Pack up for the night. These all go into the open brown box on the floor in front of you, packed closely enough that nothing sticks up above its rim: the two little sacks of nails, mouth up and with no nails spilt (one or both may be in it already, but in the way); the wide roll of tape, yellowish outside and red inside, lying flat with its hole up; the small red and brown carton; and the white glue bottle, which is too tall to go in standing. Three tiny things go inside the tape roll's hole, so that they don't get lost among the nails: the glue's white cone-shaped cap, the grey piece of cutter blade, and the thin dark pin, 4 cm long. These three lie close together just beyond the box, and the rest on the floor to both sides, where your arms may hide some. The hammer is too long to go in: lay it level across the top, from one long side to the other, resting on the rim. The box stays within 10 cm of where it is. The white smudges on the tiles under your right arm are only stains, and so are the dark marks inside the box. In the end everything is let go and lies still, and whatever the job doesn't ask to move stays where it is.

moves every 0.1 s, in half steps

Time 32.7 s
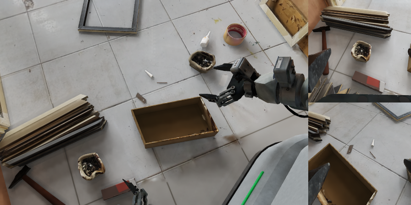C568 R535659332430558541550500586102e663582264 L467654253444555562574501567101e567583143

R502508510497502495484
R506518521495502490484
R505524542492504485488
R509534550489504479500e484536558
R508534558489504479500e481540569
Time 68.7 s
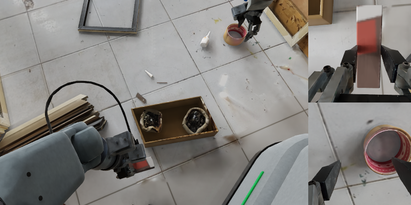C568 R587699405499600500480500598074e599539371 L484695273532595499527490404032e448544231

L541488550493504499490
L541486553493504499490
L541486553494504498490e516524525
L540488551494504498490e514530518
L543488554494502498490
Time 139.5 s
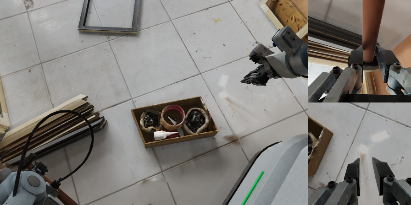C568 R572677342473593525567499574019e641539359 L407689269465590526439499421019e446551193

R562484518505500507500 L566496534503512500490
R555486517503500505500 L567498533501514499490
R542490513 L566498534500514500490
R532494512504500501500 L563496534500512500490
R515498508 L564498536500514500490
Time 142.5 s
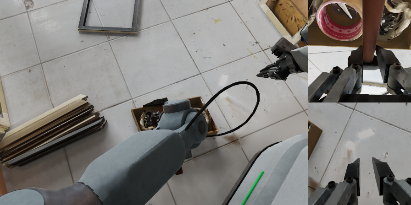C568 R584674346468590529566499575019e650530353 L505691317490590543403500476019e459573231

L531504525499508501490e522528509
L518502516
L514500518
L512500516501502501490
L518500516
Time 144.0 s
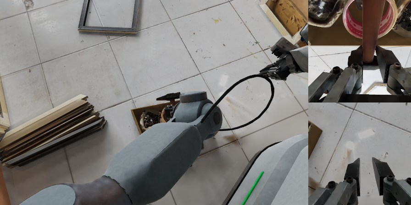C568 R584674346468590529566499575019e650530353 L515693322492590543402501481019e466582232

L495496503
L496496504
L499496504
L497498503
hold
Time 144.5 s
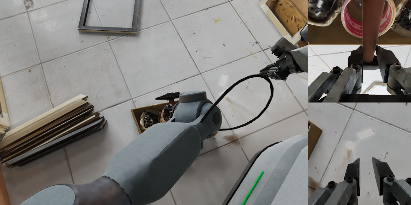C568 R584674346468590529566499575019e650530353 L514693322492590543402501481019e466582232

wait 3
L500510500
L500518500
L501524496
L507524493
L505516494e512522487
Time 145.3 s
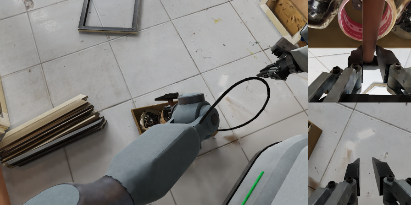C568 R584674346468590529566499575019e650530353 L514696323492589544402500481019e467583232

L504514496e513524482
L502518494
L502520494
L501516496
L505510497
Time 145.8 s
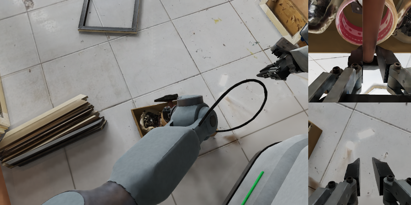C568 R584674346468590529566499575019e650530353 L513698323491589544402500480019e468586230

L507506495e508512494
L507506495e507510493
L504506496
hold
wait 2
L501500499499500501530
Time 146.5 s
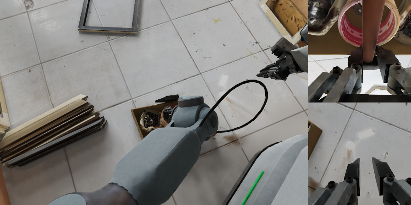C568 R584674346468590529566499575019e650530353 L514699323492590544402500481020e469587229

L501500499499500501530
L501502499500500500525
L500502497499500499508
hold
hold
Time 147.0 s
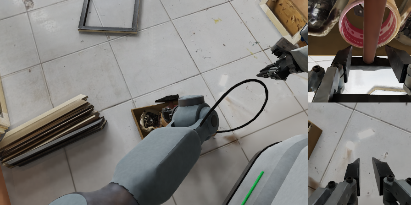C568 R584674346468590529566499575019e650530353 L514699323492590543402501481047e469587229

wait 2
L499484501
L499470501
L500446503
L501434501
L497428497e479486473
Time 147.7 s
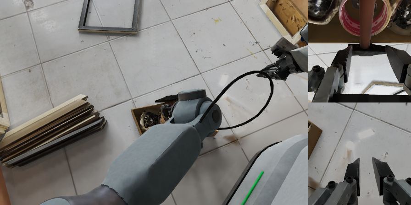C568 R584674346468590529566499575019e650530353 L513689322491590542402500480047e465584227

L491428492e477486466
L476440479
L470450471
L457464464
L457472462
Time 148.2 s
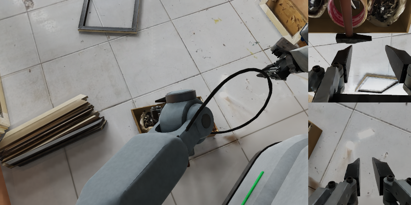C568 R584674346468590529566499575019e650530353 L506678316492590543402500480047e458578218

L454480459
L454484459
L453484456
L453484456
L453484456e485472439
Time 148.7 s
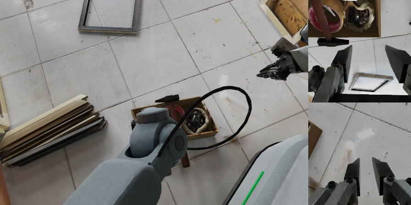C568 R584674346468590529566499575019e650530353 L491674304492590543402500480047e452569202

L453484456e489472440
L455484460
L461486468
L472490475
L479492479
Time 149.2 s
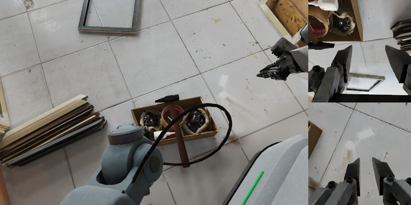C568 R584674346468590529566499575019e650530353 L481671295492590543402500480047e450563190

L483492483
L486494485
L489496488
L491498489
L495498493
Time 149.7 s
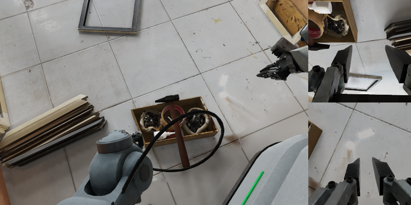C568 R584674346468590529566499575019e650530353 L477670292492590543402500480047e449560186

L495498493
L495496490
L494496489
L497498495e494486500
Le496488504
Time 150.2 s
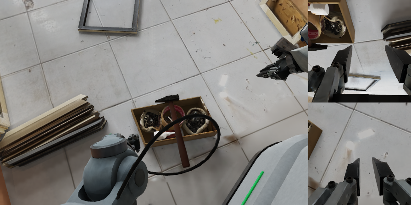C568 R584674346468590529566499575019e650530353 L475669290491590543402500480047e449558185

hold
L504500501
L504500501
hold
hold
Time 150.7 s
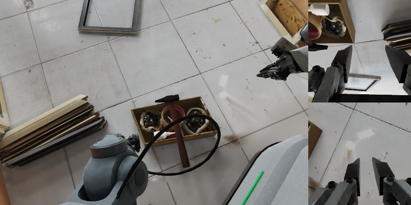C568 R584674346468590529566499575019e650530353 L475669290492590543402500480047e449558185

hold
hold
hold
hold
hold
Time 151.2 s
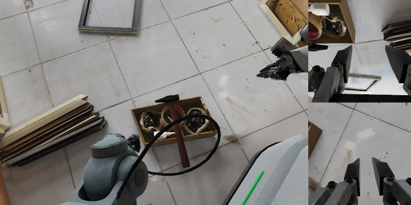C568 R584674346468590529566499575019e650530353 L475669290492590543402500481047e449558185

hold
hold
hold
hold
hold
